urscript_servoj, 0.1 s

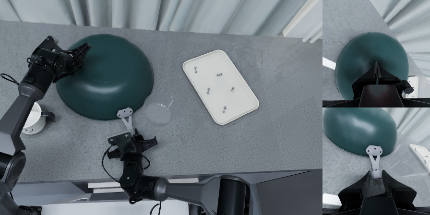R joints 75 93 -49 -69 58 96, 251 -38 36, 82 0 -57, 22 -92 31, 30. L joints -17 106 -100 0 53 -60, 472 147 112, 54 -15 -82, 53 -69 48, 0. Camera -4 4 847, 40 -17 -90, -4 -99 16
servoj([1.3023, 1.6245, -0.8603, -1.2068, 1.0203, 1.6791]) # right
rq_move(179) # right
servoj([-0.2993, 1.8470, -1.7370, -0.0061, 0.9307, -1.0477]) # left
rq_move(255) # left

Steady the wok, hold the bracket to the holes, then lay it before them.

servoj([1.3133, 1.5942, -0.8726, -1.1090, 1.0259, 1.5842]) # right
rq_move(255) # right
servoj([-0.3007, 1.8803, -1.7105, -0.0209, 0.9543, -1.0379]) # left
